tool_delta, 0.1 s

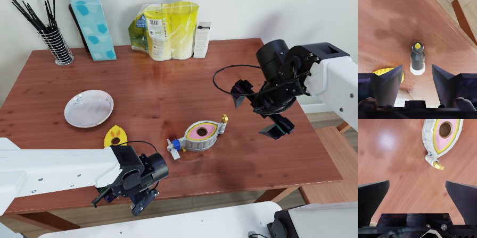R 193 447 333, -9 97 24, -62 -24 75, 87. L -183 575 218, -41 83 38, -67 0 -74, 42. Camera 623, 0 80 60, 100 0 0

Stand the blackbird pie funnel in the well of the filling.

R490501491495494498501 L503502499499501501500
